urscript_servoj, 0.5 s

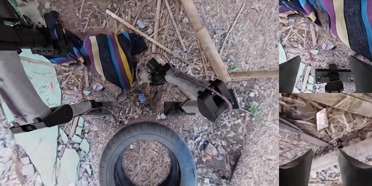R joints 43 94 51 -43 -3 -55, 201 -145 109, 1 8 -100, 99 14 2, 45. L joints 12 85 111 -87 5 10, 277 350 408, 49 1 -87, 1 -100 -1, 87. Camera 53 3 854, 7 -1 -100, 0 -100 1
servoj([0.7425, 1.6491, 0.8899, -0.7532, -0.0500, -0.9679]) # right
rq_move(123) # right
servoj([0.2074, 1.4832, 1.9302, -1.5097, 0.0850, 0.1782]) # left
rq_move(0) # left

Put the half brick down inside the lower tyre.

servoj([0.7585, 1.7131, 0.8421, -0.6522, -0.0698, -0.9995]) # right
rq_move(127) # right
